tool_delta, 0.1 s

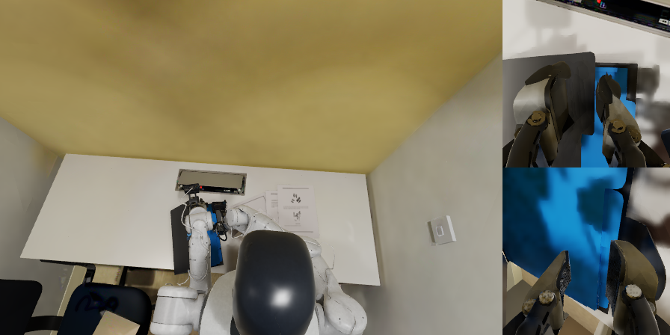R -171 1302 265, -51 86 -5, 84 51 20, 29. L -261 1200 383, -23 76 61, 97 12 22, 20. Camera 1362, 0 90 43, 100 0 0

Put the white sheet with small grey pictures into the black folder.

R506519464503500501501 L500500500500500500497
